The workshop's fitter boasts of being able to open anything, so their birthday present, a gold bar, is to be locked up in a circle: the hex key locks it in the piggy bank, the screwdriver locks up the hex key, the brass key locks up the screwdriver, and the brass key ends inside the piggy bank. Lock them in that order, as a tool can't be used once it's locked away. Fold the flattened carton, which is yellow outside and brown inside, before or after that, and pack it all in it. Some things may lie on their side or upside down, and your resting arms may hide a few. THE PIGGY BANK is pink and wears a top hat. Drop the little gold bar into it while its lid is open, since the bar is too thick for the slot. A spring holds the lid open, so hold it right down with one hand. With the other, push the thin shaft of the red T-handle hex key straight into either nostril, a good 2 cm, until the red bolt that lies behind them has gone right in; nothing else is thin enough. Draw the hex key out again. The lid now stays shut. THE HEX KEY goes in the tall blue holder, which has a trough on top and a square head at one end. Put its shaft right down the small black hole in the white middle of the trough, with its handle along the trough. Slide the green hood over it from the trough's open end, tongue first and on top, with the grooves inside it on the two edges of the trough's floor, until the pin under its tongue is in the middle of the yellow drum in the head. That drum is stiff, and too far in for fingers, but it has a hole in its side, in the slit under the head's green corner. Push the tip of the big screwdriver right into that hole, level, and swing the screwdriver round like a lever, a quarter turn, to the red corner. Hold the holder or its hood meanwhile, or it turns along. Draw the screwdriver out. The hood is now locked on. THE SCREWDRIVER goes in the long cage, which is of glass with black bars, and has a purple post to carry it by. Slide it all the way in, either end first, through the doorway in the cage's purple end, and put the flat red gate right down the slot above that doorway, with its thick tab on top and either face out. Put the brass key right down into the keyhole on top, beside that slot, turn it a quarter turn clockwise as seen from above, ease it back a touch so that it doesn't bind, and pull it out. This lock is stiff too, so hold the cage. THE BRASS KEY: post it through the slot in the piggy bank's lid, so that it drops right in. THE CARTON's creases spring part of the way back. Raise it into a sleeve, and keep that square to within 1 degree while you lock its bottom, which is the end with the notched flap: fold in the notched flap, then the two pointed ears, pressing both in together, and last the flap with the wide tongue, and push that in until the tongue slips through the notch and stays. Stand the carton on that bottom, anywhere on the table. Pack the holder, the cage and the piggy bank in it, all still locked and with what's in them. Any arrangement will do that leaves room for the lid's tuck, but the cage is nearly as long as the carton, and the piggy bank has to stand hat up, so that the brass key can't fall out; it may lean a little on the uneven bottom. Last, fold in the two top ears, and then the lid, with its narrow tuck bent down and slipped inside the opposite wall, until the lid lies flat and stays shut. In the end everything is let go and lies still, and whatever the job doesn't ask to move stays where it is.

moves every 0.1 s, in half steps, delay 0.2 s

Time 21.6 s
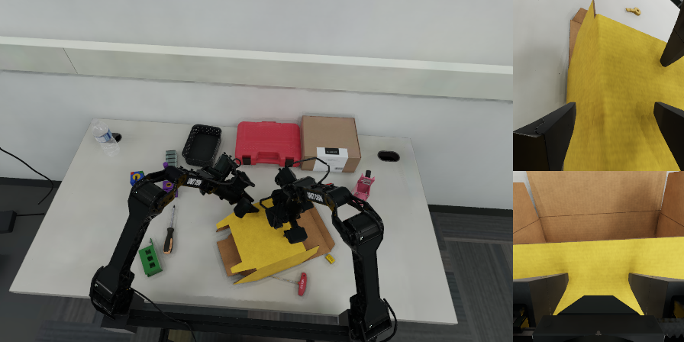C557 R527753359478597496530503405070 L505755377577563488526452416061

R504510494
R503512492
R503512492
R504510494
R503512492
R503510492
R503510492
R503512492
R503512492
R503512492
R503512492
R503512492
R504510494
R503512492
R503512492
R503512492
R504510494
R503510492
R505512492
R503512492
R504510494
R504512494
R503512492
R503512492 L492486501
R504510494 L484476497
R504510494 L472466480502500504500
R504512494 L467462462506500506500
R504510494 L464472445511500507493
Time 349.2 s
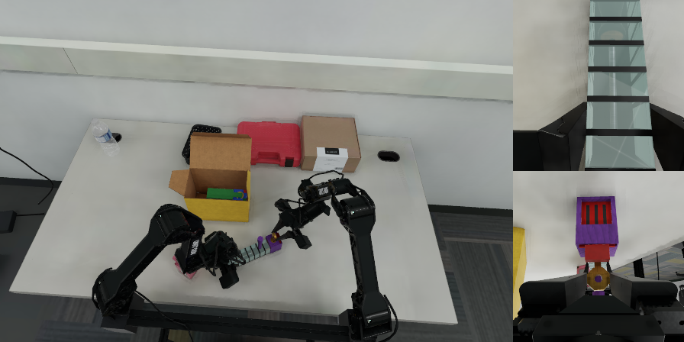C557 R520761352426558467540498408026 L487780336552583522541499409041

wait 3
R502500500498508500490
R500500502498514500490
R498502502500524500490
R498500500500530500490
R498500502500532502490
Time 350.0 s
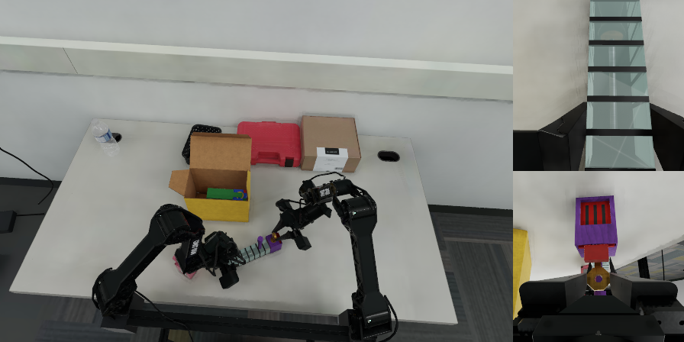C557 R521761352423558473531498405026 L487780336552583522541499409041

R498500502500534500490
R498500500500534500490
R498500502500534500490
R500500500500534502490
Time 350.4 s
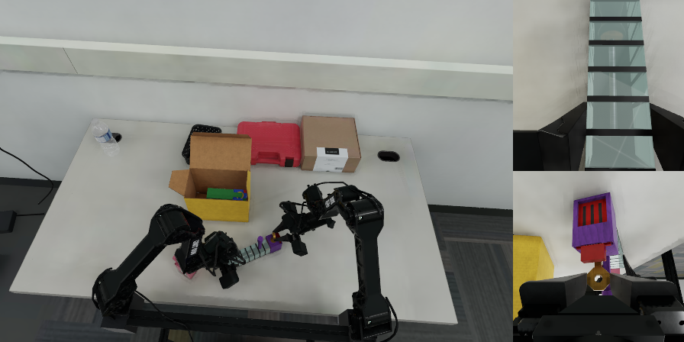C557 R520761352419558492508498400026 L487780336552583522541499409041

R500500500500534500490
R500500500500534500490
R498500500500534500490
R500500498498534502490
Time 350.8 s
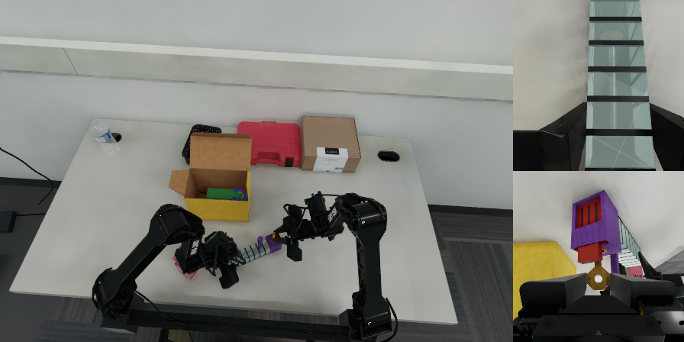C557 R520761353419558511485498401026 L487780336552583522541499409041

R500500502498534502490
R498500500500534502490
R498500500500536500490
R500500500498536500490
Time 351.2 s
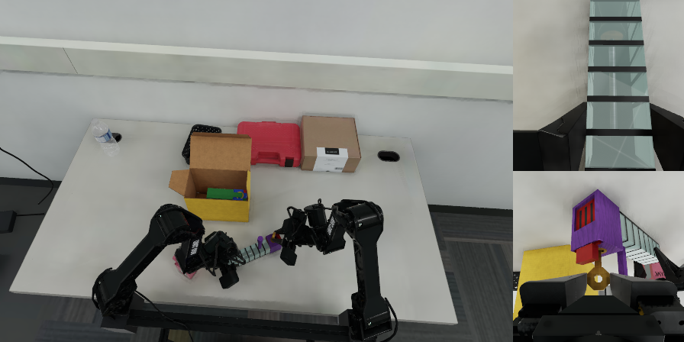C557 R521761353424558530462498407026 L487780336552583522541499409041

R500500502498534502490
R500502500498534502490
R500500500498534502490
R498500498498534502490
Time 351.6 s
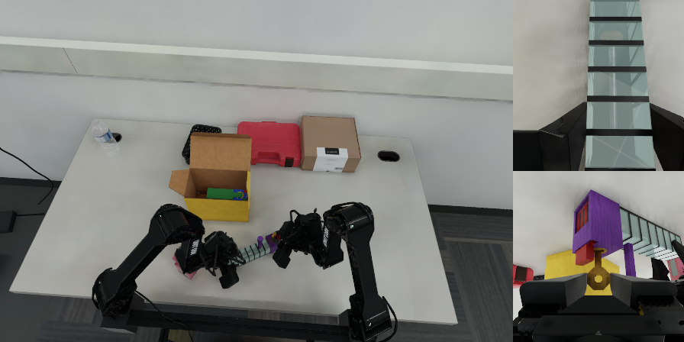C557 R521761353434558547441498419026 L487780337552583522541498409041

R500500500498536500490
R500500500498536500490
R500500500498534502490
R500500502500534502490
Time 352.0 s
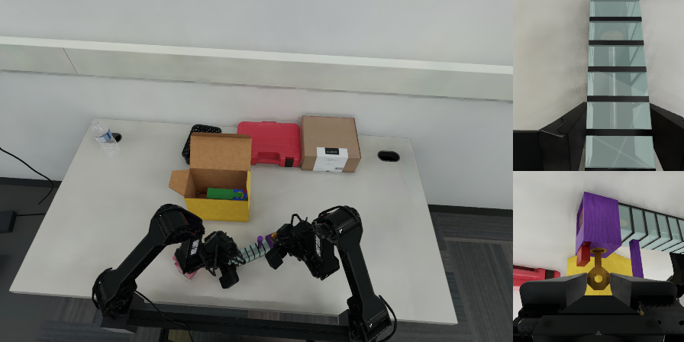C557 R521761353448559562423499436026 L487780337552583522541498409041

R500502500498534502490
R500502500498536502490
R500502500498536502490
R498500502498532502490
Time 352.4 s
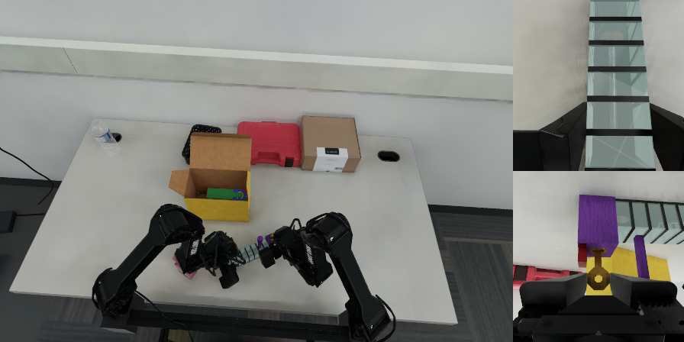C557 R521761353463558573410498456026 L487780337552583522541498409041

R498500502498528502490
R498500500498518502490
R500502500498512500490
R500502500498506500490
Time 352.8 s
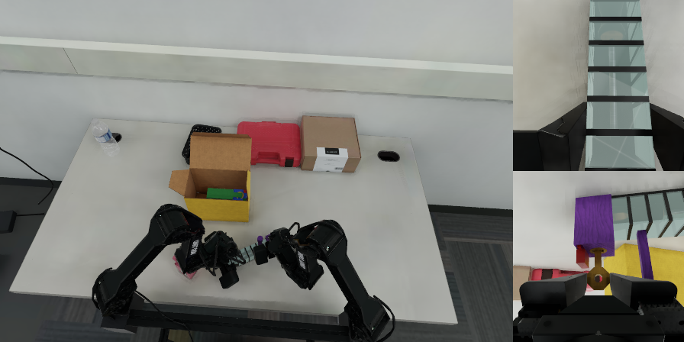C557 R522761353478558578403499474026 L487780337552583522541499409041

hold
hold
hold
R500502502500504500490
